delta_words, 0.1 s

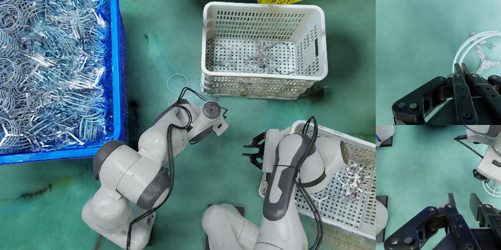R 200 1003 115, -64 76 10, 15 -1 99, 27. L 69 1275 289, 1 100 10, 5 -10 99, 4. Camera 1317, -2 98 21, 100 2 0

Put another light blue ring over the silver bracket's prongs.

R right 0 tipaway 0 close 1 L right 3 down 9 near 2 tipnear 4 close 4
